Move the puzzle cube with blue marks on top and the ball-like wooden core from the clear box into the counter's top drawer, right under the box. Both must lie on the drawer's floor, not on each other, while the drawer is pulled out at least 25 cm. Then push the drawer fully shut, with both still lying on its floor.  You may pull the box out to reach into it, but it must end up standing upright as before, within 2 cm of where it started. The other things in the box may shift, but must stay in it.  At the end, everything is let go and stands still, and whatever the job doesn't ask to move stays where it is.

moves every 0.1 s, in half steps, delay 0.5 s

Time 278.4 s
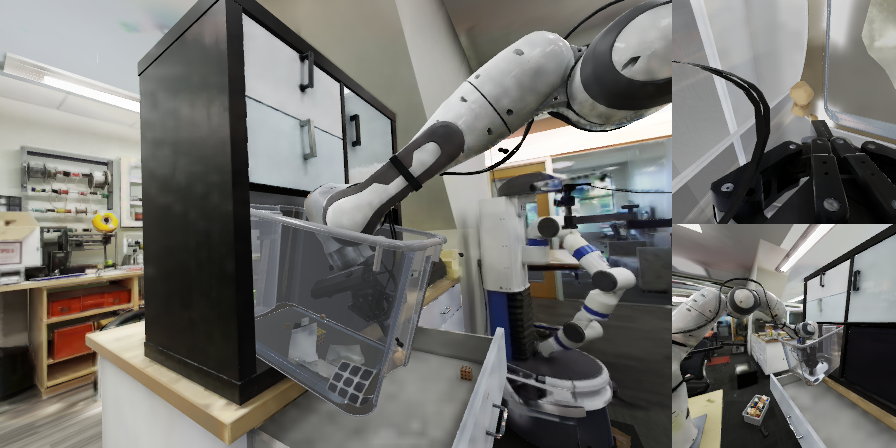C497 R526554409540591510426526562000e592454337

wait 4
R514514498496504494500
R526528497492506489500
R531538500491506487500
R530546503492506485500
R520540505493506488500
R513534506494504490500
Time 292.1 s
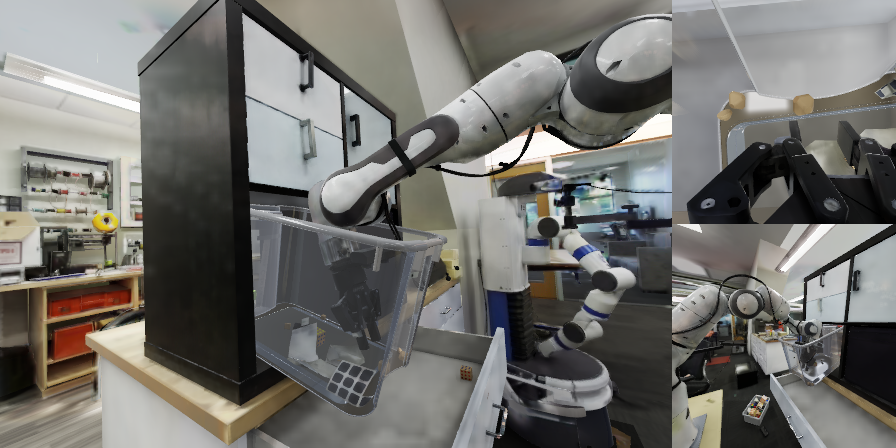C497 R514554395524596485436504423038e597455346

R513506495
R509508495
R505506498
R500504500
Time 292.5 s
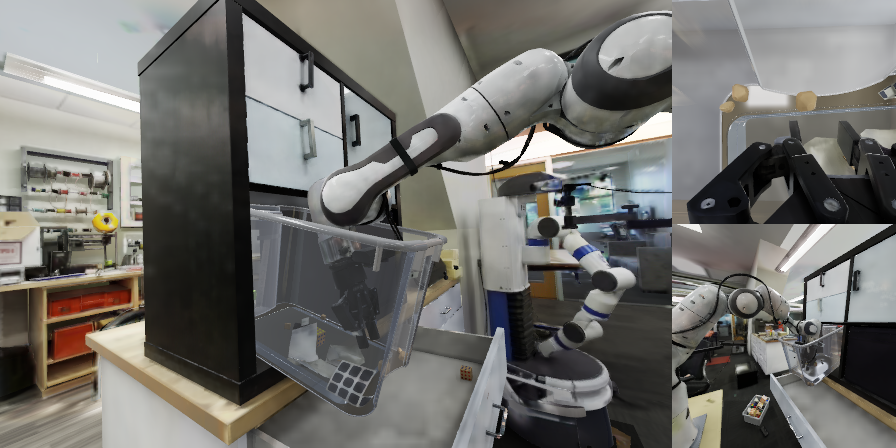C497 R514553396523597489439506421038e597454345

hold
R496500503
R496500503
R496500503
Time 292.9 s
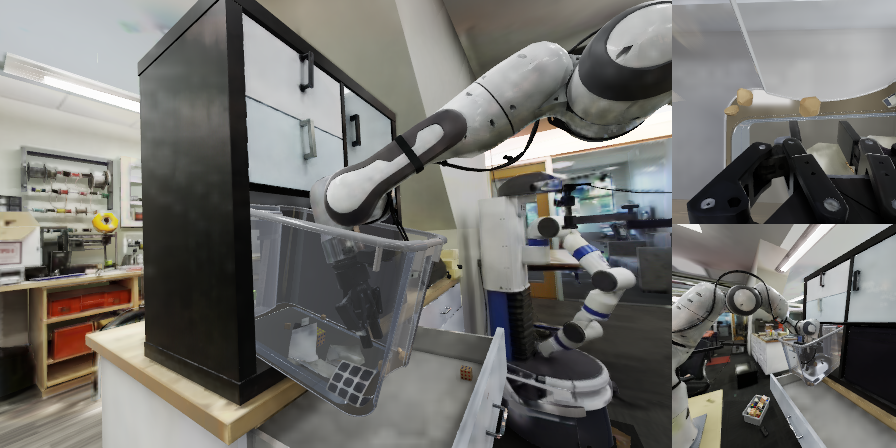C497 R516554395524597490440507420038e598452344

R496500503
R496500503
R496500503
R496500503
R496500503
R503518499494502499500
R512538495486500497500
R517552493484500497500
R518562486481500498500
R512554484485500499500
R505544480487498500500
R500530482489498504500
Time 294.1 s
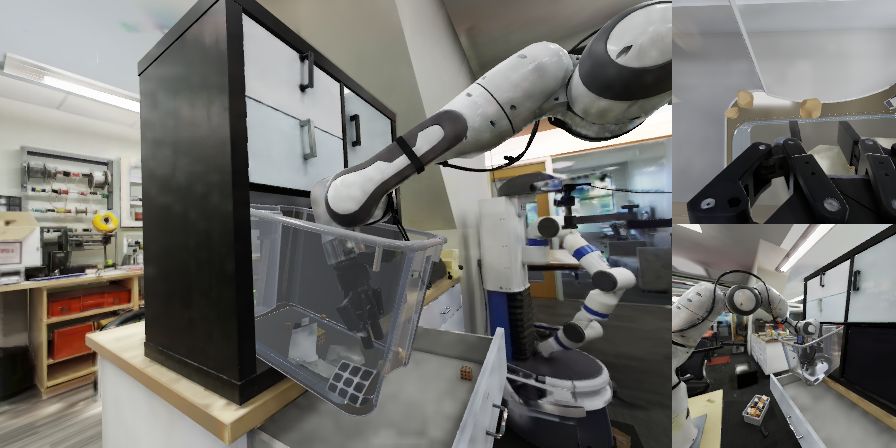C497 R516554395524596490439507421038e598452345

R498522481491498505500
R497516483491498505500
R497512483491498505500
R496510485491498505500
